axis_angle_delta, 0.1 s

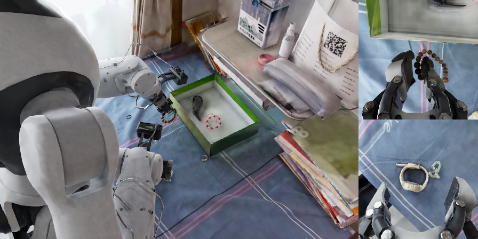R 210 -103 77, 36 40 -84, 74 -67 0, 95. L 380 86 57, 43 1 -90, 2 -100 0, 10. Camera -24 -572 920, 37 53 -77, 83 -56 1

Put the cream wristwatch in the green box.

right position: -0.3 -0.1 -0.1; rotation: -0.88 0.48 -0.03 0.4; gripper: 9.4
left position: -0.1 0.0 0.7; rotation: -0.89 -0.36 0.27 0.2; gripper: 0.0
